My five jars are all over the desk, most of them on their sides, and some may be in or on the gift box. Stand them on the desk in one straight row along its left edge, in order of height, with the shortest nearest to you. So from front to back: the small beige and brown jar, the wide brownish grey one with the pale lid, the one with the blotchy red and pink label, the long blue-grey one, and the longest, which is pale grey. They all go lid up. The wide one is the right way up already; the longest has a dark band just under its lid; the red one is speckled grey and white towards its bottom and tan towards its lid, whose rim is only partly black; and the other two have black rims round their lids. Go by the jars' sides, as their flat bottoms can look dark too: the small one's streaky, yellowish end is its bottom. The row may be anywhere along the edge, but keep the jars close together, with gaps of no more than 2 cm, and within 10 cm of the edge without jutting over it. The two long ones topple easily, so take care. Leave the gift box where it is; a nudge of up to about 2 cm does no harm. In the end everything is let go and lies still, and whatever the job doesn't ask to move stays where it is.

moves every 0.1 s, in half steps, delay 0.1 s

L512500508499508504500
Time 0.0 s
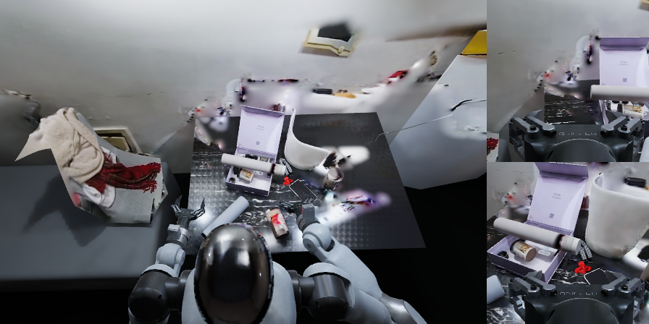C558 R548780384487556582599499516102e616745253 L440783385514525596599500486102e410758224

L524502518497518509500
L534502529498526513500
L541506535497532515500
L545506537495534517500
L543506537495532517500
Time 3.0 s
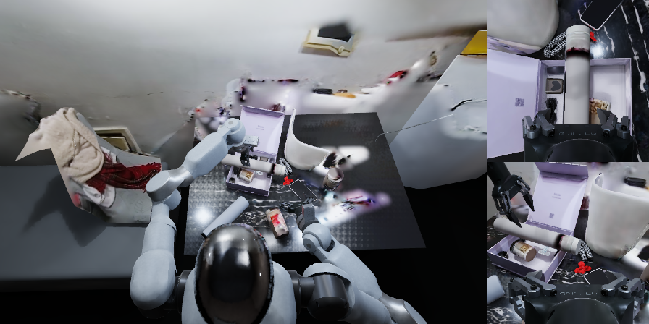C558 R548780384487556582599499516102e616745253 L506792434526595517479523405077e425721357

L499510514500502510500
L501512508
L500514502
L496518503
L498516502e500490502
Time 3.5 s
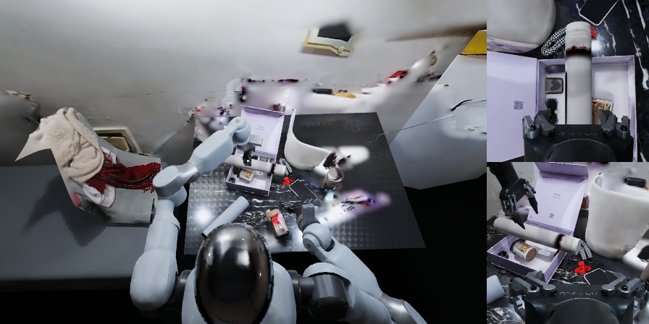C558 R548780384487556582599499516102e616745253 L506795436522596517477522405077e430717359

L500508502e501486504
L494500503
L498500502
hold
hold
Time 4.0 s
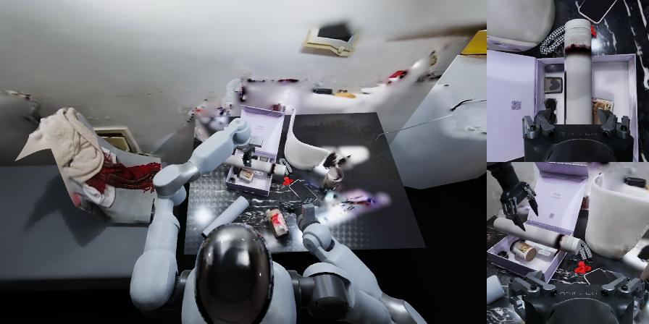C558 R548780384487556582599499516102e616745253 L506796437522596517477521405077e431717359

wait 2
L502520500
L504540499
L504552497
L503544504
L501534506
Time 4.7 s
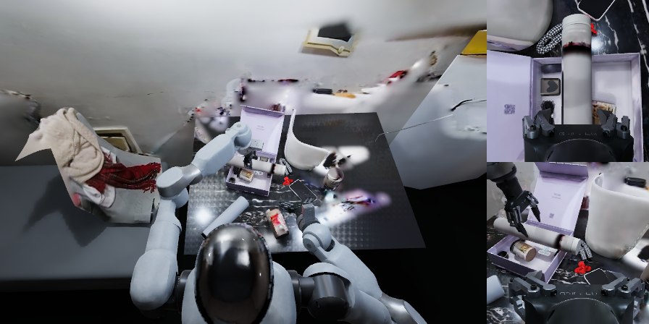C558 R548780384487556582599499516102e616745253 L507804437522596517477522405077e433719358

L499524504
L499520504
L501518504
L500518502
L498518502
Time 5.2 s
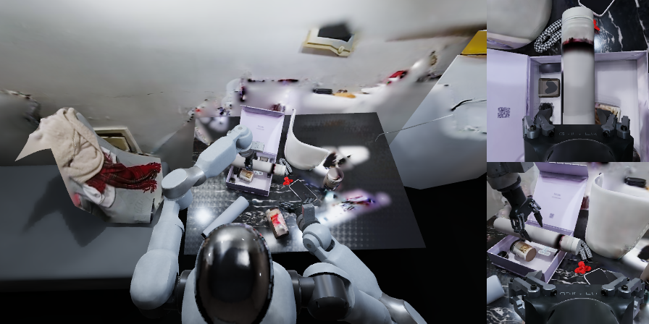C558 R548780384487556582599499516102e616745253 L508809438522596517477522405077e436721358

L498514502e507494503
L497508496500500500483e496492503
L495502495500500502483
L495502495500500500488
L499500494
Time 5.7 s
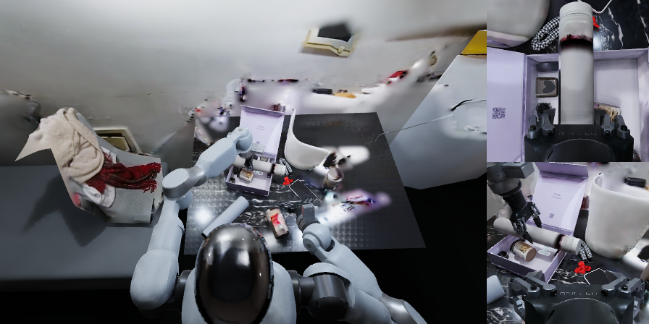C558 R548780384487556582599499516102e616745253 L508811437522596517477522405060e436721358

L497502496500500500460
L502500498500500500460
L502500498500500500460
L502500498500500500460
L500500498500500500460
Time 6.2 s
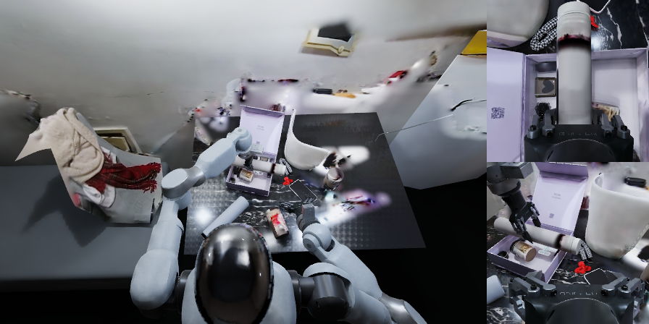C558 R548780384487556582599499516102e616745253 L508811437522596517477522405056e435721358

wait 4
L502486500
L502474500
L495452505501498496490
L487440508500496488490
L468440516500494476490
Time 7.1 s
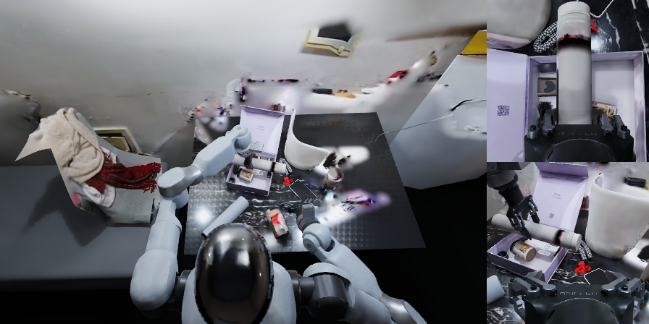C558 R548780384487556582599499516102e616745253 L505802437527595517480522405056e427720357

L458444518500492467490
L449458519500488465490
L456462516502488463490
L456466514504488463490
L450468515504488465490
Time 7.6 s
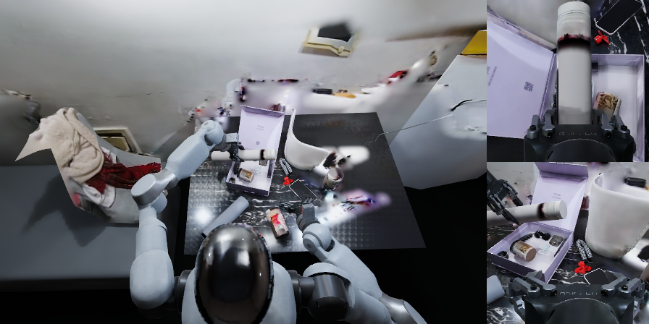C558 R548780384487556582599499516102e616745253 L493794442551583521497526404056e408724351

L452470515504488465490
L452470515506488464490
L448474515506486466490
L448474515506484466490
L450472513506484466490
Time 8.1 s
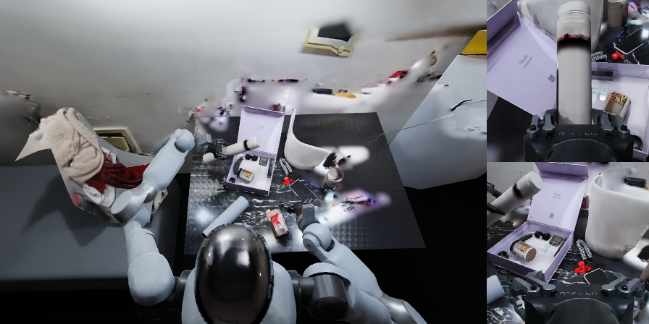C558 R548780384487556582599499516102e616745253 L480788446571563532518528406056e393732339

L448474513506484466490
L446474514508484466490
L446476514508482466490
L442480514507480468490
L443480512509482468490
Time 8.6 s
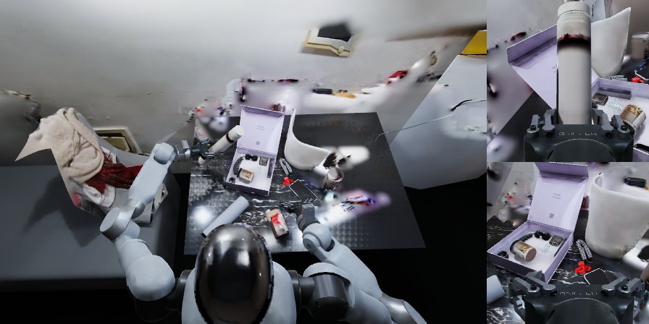C558 R548780384487556582599499516102e616745253 L466781449580534549543524413056e385740326

L443478512509482468490
L441482513507480468490
L441482513509478470490
L443484512509478470490e507538462
L445486510509480470490e512540465
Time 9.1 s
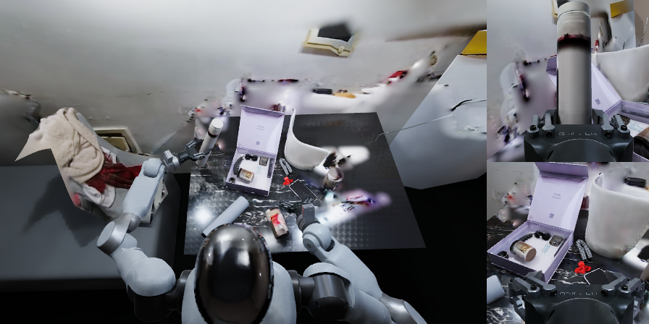C558 R548780384487556582599499516102e616745253 L453778451577511563561516423056e384747317

L447484511509478468490
L445494510509478468490
L453498508509480472490
L468502506505486483490
L479508506504490489490
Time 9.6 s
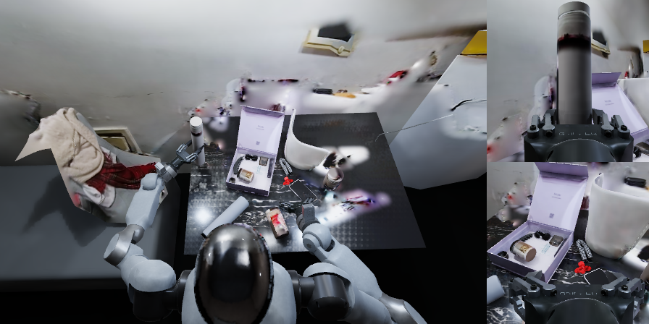C558 R548780384487556582599499516102e616745253 L442777453565489575576504435056e388755310

L481510505504492489490
L482518503502492489490
L482512503503494491490
L489506504503494493490
L492506503
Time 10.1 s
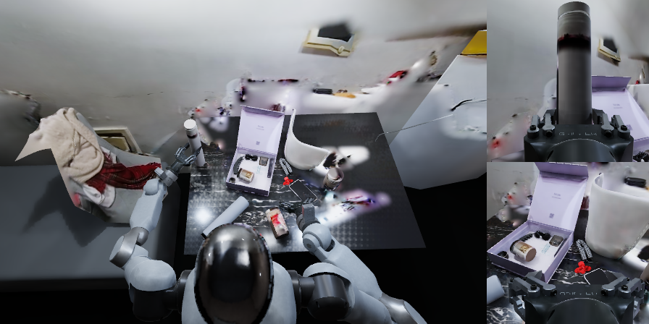C558 R548780384487556582599499516102e616745253 L439780454560483578579500439056e391758310

L498508502
L498510500
L500506502
Le513508504
L500496502e511506502
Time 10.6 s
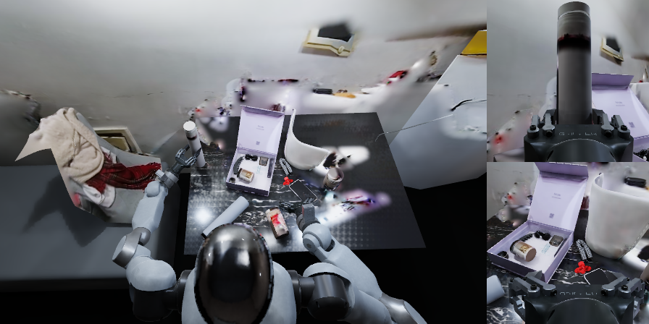C558 R548780384487556582599499516102e616745253 L439783454559483579580500440056e393759310

L498494500
hold
L498496502
L498494502
L498494502
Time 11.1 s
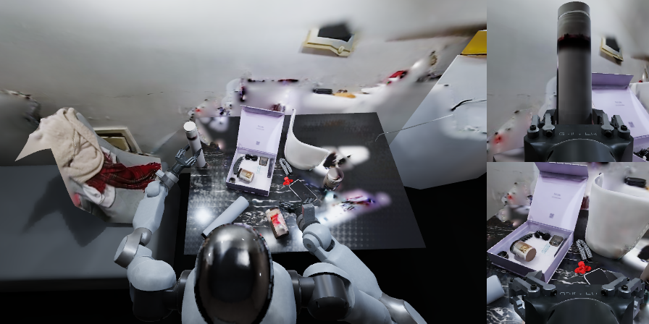C558 R548780384487556582599499516102e616745253 L439783454559483579580500440056e394760310

L500494502
L500494502
L500494502
L500494502
L498494500
L498496500
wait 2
L500504498
L500510498
L500514498
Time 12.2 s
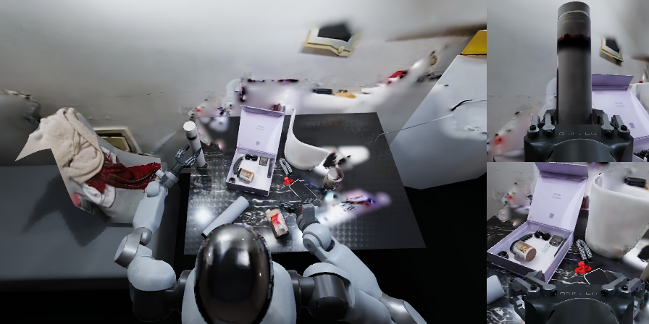C558 R548780384487556582599499516102e616745253 L439783454559482579580500440056e394760311

L500510498
L500508500
L500510500
L500508500500502500521
L500504500498502500521
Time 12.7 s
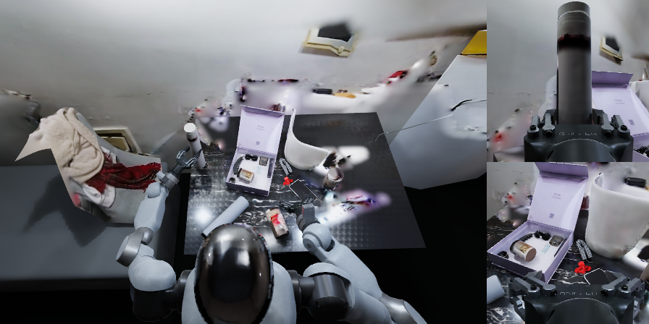C558 R548780384487556582599499516102e616745253 L439785454560482578580500439057e396761311

L500502500498500500518
L500506498498500500506e508506497
L502508498e508506497
L500508500
L500510498
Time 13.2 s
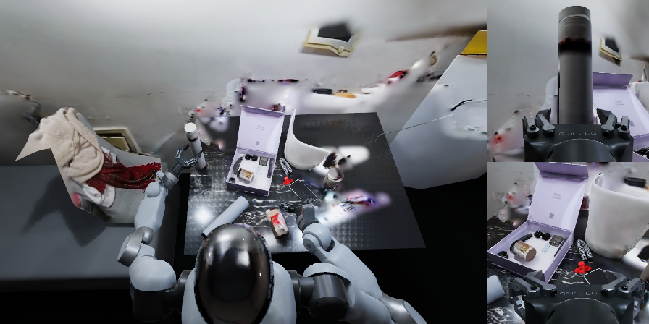C558 R548780384487556582599499516102e616745253 L438784454560482578580500439076e396761312

L502508498
L502508498
L502506498
L502506498
L502508498
L502508498
L502508498
L502508498
L502508498
L502508498
L502506498
L502506498
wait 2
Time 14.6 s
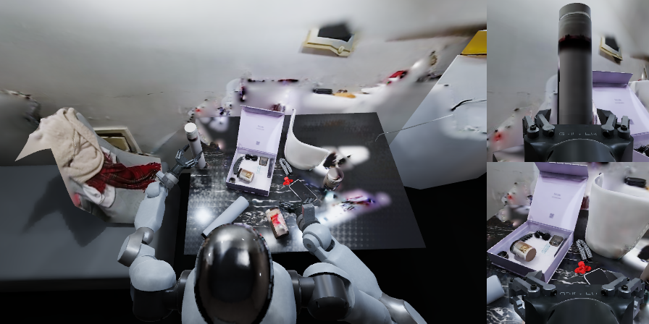C558 R548780384487556582599499516102e616745253 L438785454560482578580500439076e396761310

hold
L492502489
L484504478
L467508465
L461506454
L467510443497504505500
L478510435490508512500e456494435
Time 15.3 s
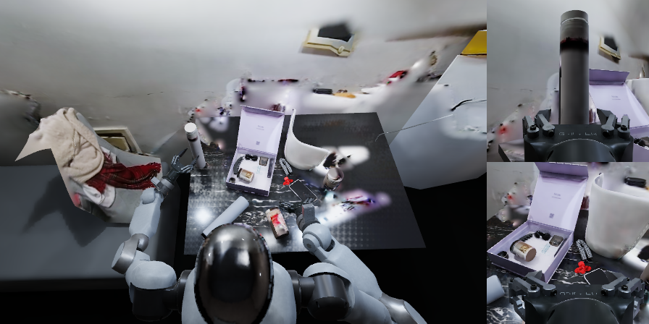C558 R548780384487556582599499516102e616745253 L432789444561485578579500439076e390761303

L490502457494506509500e472496454
L509496462490506512500
L525506449479512520500
L535504437476514525500
L548500439476512525500
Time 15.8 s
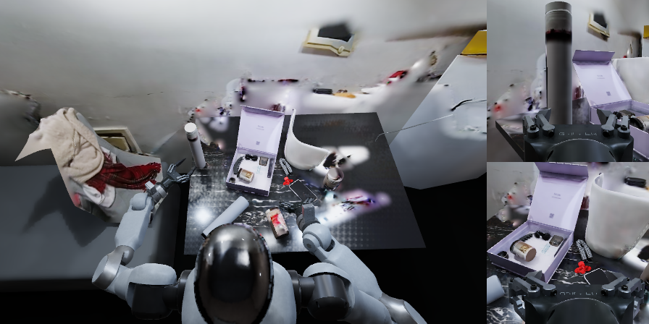C558 R548780384487556582599499516102e616745253 L432793431566508574575501433076e378755290

L539496458488508514500
L538492461490506514500
L540506448481502520500
L537494457488504514500
L542494452490504514500
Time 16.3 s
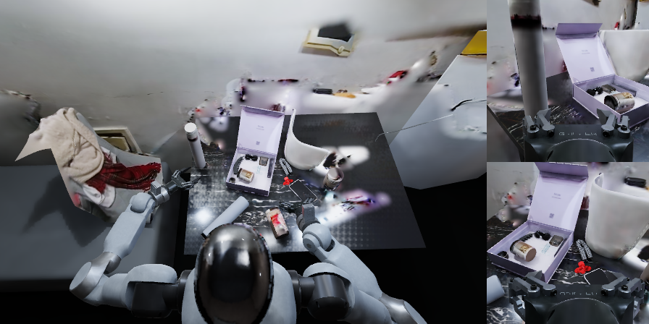C558 R548780384487556582599499516102e616745253 L441794419566528569572502430076e369746282

L537504445485500519500
L538494453490502514500e486482478
L539492455492500512500e490486479
L535500447491496516500
L536494453494500511500
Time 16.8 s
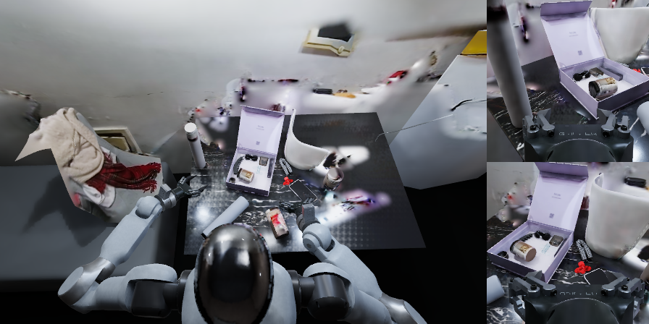C558 R548780384487556582599499516102e616745253 L448797406558547567573505432076e365740277

L536492451494500511507
L531500444493496516507
L534494453494500509505
L534494451495500509500
L529500444494496513500
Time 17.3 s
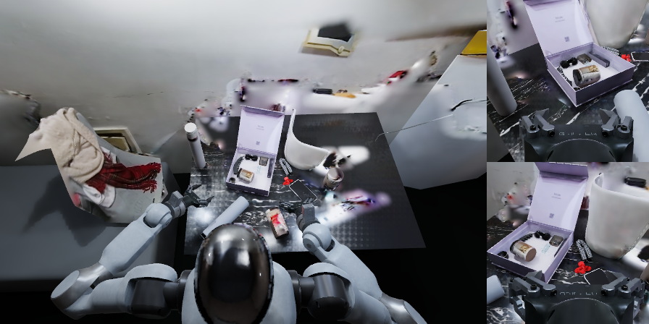C558 R548780384487556582599499516102e616745253 L454798395551557565575509434083e362736274

L532498450495500509500
L532498452495500509500e491484504
L528504442494498513500e491484508
L531500448496500511500
L530500450498500511500
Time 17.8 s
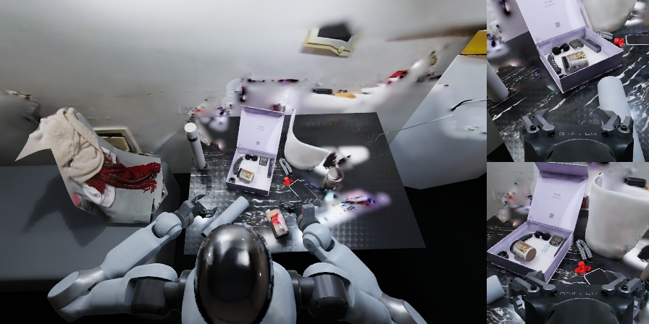C558 R548780384487556582599499516102e616745253 L460799381543565563575514435083e361735273

L530506440496500513500e499498508
L531502448497502507500e493488518
L526502455497504509500
L523510455498502513500
L528508452497502509500
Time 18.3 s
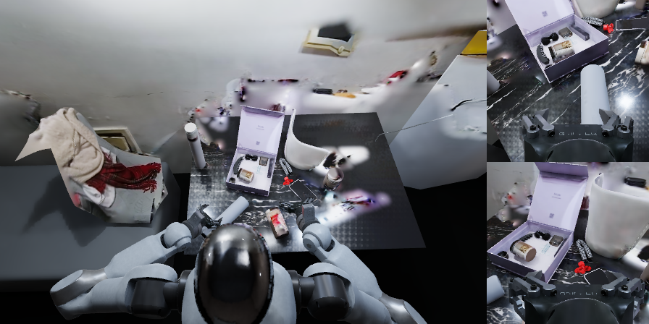C558 R548780384487556582599499516102e616745253 L466802369535571562573520435083e361734276

L515504473499504504500
L511508484499504506500e496488533
L510514486499502508500e499492541
L513514481499502506500
L512512486
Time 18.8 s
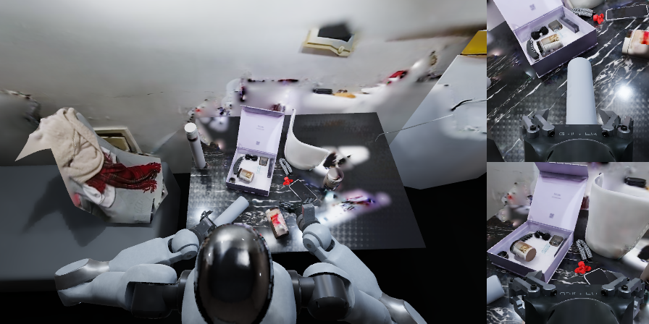C558 R548780384487556582599499516102e616745253 L469805363532573560571524434083e361732285

L512510488498502502500
L505504495e499488527
L500506502
L499510506
L499514508
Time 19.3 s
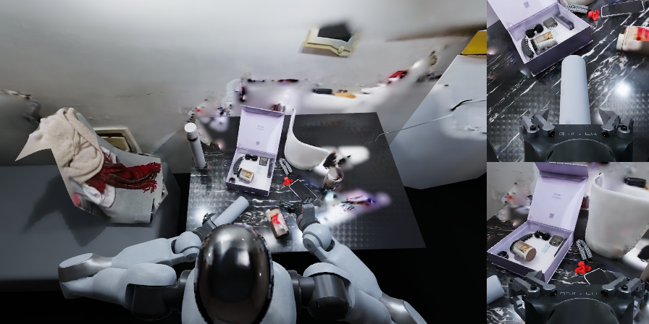C558 R548780384487556582599499516102e616745253 L470807362531574559570524433083e361732289

L504512509e503494526
L501506506e500490524
L496502503
L496502501
hold
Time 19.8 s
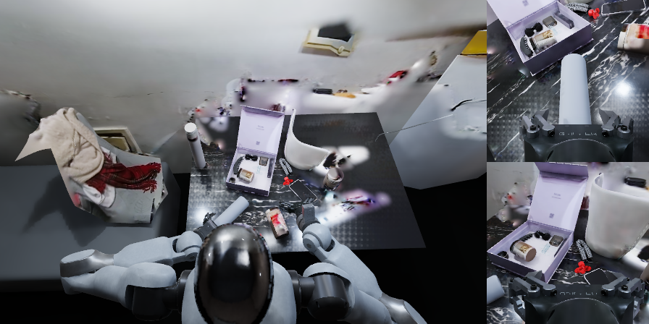C558 R548780384487556582599499516102e616745253 L471808363532574560570524433083e362732293

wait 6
L507522507
L515542514
L510532510
L504528513e509502527
L507528517e510500533
L503532516
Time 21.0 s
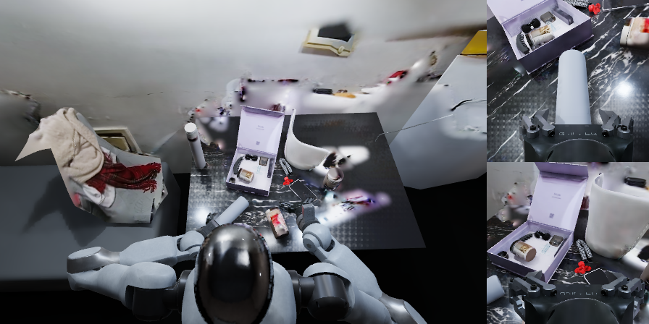C558 R548780384487556582599499516102e616745253 L473816366532574560570524433083e364735296

L502526512
L503516508
L503512508e506496523
L505512507e505492528
L501514508
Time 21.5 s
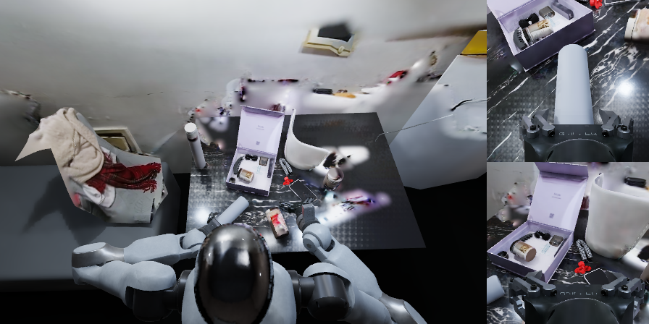C558 R548780384487556582599499516102e616745253 L473821369532574560570524433083e366735300

L503514506
L503514508
L505510505e506496521
L503504504500500502460e504494520
L502500502500500502460
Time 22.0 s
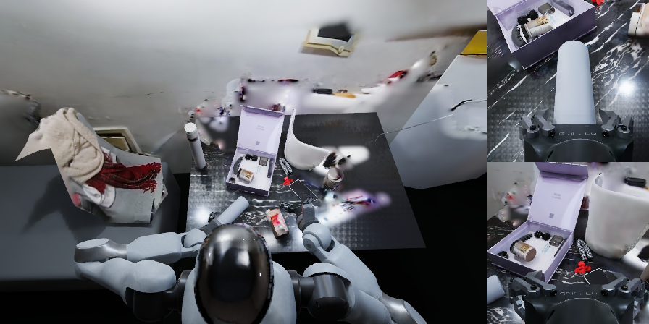C558 R548780384487556582599499516102e616745253 L474824370531574560570525433072e367735303

L504500497500502500460
L502500498500502500460
L502500500500500500460
L502500500500500500460
hold
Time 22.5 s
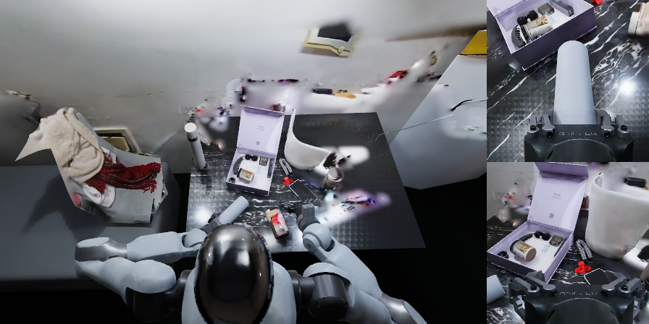C558 R548780384487556582599499516102e616745253 L474824370531574560570525433063e366734304

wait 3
L502486498
L504472497500498498490
L497450507504506501490
L489434518507514507490
L477438531512522512490e476434512
L476444535515528514490e473428511
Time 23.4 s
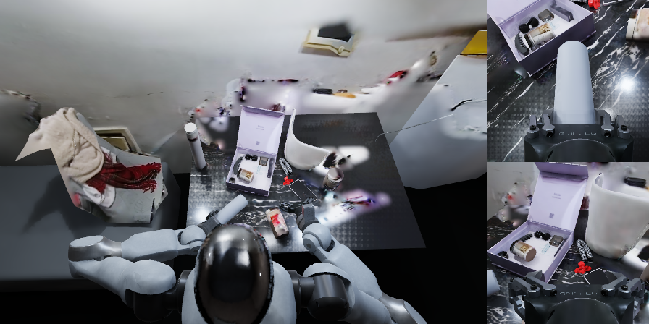C558 R548780384487556582599499516102e616745253 L471814372533574559562531427063e363727304

L466458535513530518490
L466464535514530520490
L464470537514528520490
L462474537512526520490
L462474539512526522490
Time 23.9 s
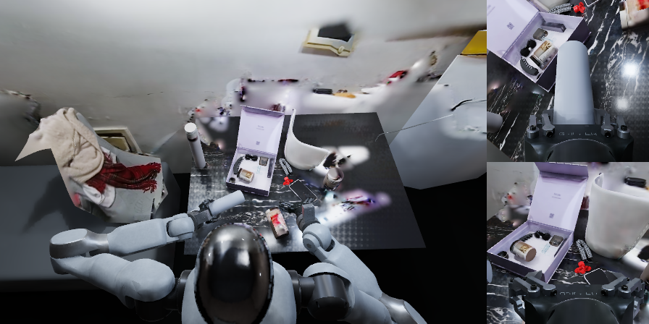C558 R548780384487556582599499516102e616745253 L462806380536574557533548418063e359713304

L464474539510526525490
L464476539511524527490
L465476541511524527490
L466478539509522527490e501470518
L469476540509520527490e504472522
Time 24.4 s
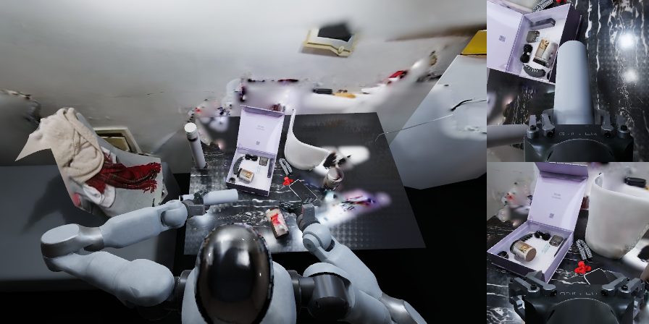C558 R548780384487556582599499516102e616745253 L452801389531577556500559419063e358706306

L474476539507522529490
L474478539507522529490
L474476539507520529490
L474478537508518531490
L481478540508520531490
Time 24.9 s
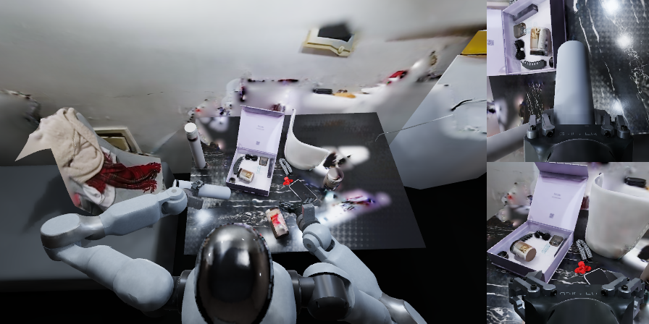C558 R548780384487556582599499516102e616745253 L445796398519581555468558425063e360701313

L481480540508518531490
L479478542508518531490
L483480542508518531490e518496533
L483480544508516533490e523500537
L487482543506516532490
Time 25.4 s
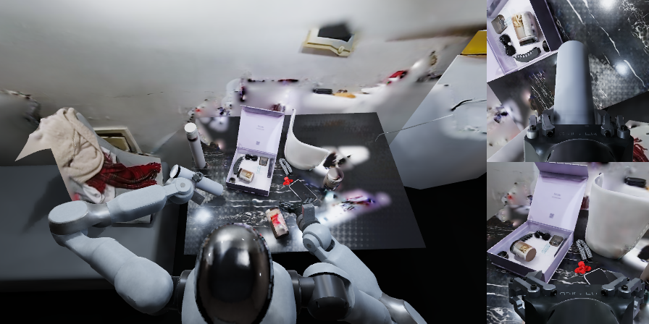C558 R548780384487556582599499516102e616745253 L439792408503582558440548436063e365697322

L488482545508516531490
L484484546508514533490
L487486543506514533490
L488484547508514533490e531502537
L486488547508514533490e530508533
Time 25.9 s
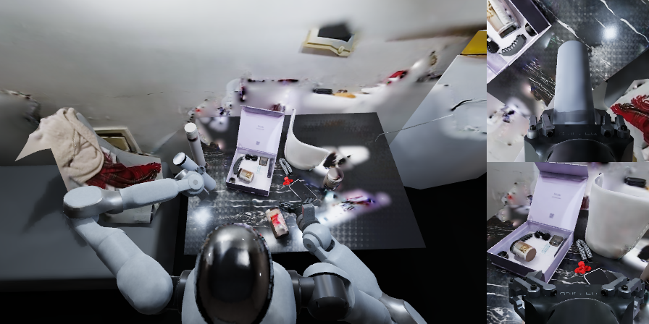C558 R548780384487556582599499516102e616745253 L435788419488576563419529449063e374694334

L489494543506514533490
L492494546506514535490
L490496546508512533490
L491498530505508519490e522504518
L492506522502504512490
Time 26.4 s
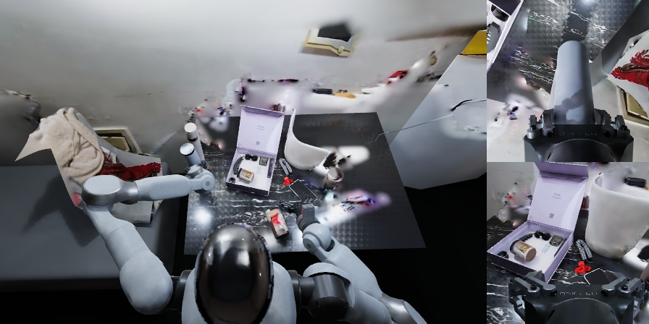C558 R548780384487556582599499516102e616745253 L433787429475568569409508460063e383694342

L496510523502504512490
L498510525504504511490
L495510517504502509490
L494506513501502508490
L498506511
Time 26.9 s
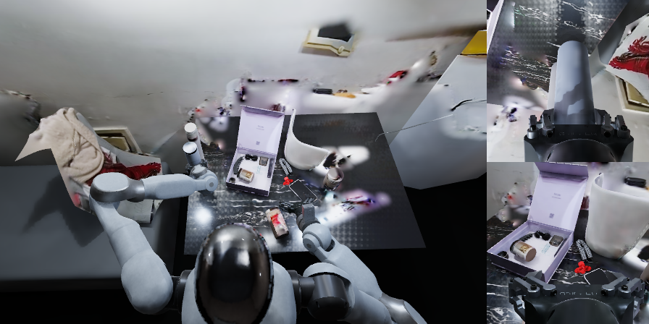C558 R548780384487556582599499516102e616745253 L433790433472565571407500463063e386696345

L500508510
L501512508
L501508508
L499502506
L501498506
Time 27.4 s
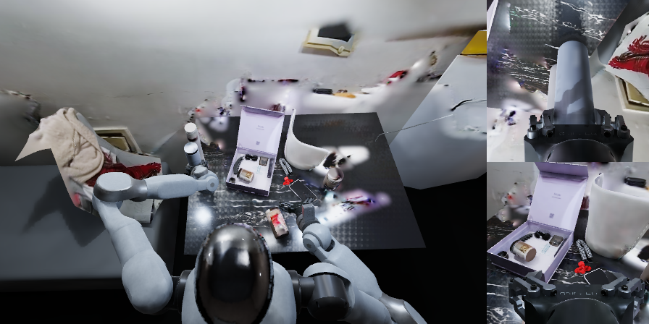C558 R548780384487556582599499516102e616745253 L432793434471565570407499463063e388697346

L503496504
L503496504
L503496504
L503496504
L503496504
L501496504
L500496502
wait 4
L501502506
L500508510
L500512512
L500512510
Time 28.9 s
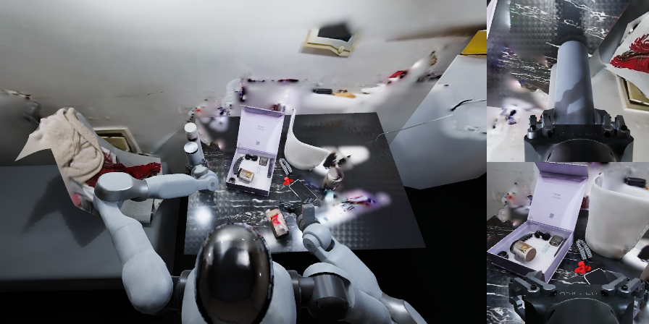C558 R548780384487556582599499516102e616745253 L432794436471564571407500463063e388698346

L501506506
L500508502
L500510502
L500508502500500498522
L500502502500500498522
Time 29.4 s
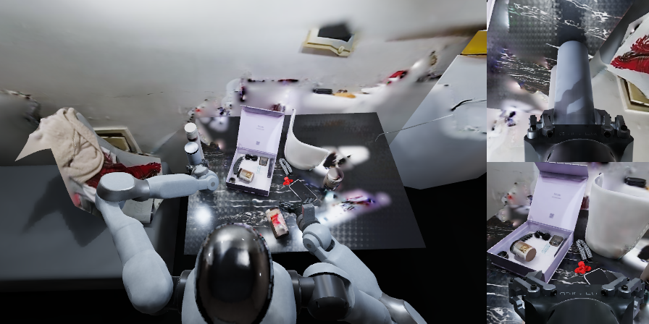C558 R548780384487556582599499516102e616745253 L433796437472564571407500463064e389699347

L500502498500498500519
L497506496500498500505
L500506498
L499506496
L500504498
